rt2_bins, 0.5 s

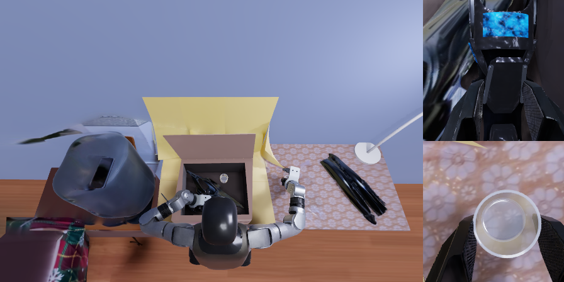R 312 -359 27, 50 -12 -86, -25 -97 -1, 46. L 157 59 53, -10 -63 -77, -99 11 5, 32. Camera -86 12 1219, 47 3 -88, 2 -100 -2

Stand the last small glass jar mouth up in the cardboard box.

0 128 128 128 128 128 127 132 127 127 128 127 129 126 176
